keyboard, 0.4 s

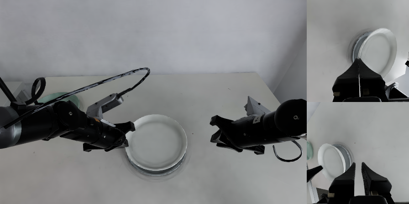R 164 416 267, -38 85 37, 83 49 -27, 18. L -90 441 277, 41 86 30, 88 -46 14, 3. Camera 507, -1 71 71, 100 2 0

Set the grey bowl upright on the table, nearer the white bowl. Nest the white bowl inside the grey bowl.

R> x1 L> d2 f21 k3 j1 x3
